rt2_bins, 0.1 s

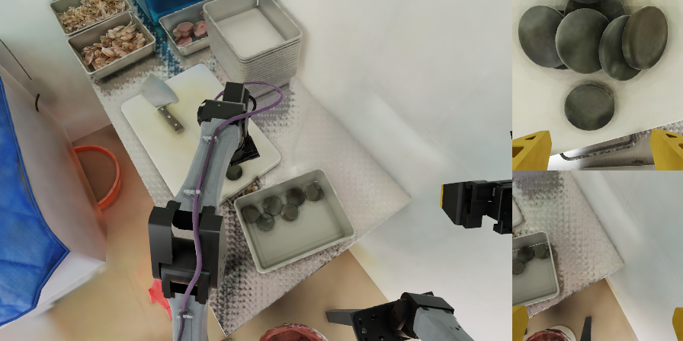R 176 -279 357, 63 -14 -76, -15 -99 5, 93. L 449 61 86, 16 -2 -99, 16 -99 5, 62. Camera 93 85 750, 43 -10 -90, -22 -97 0

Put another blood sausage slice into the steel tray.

0 128 128 128 128 128 128 0 128 129 119 129 132 129 81
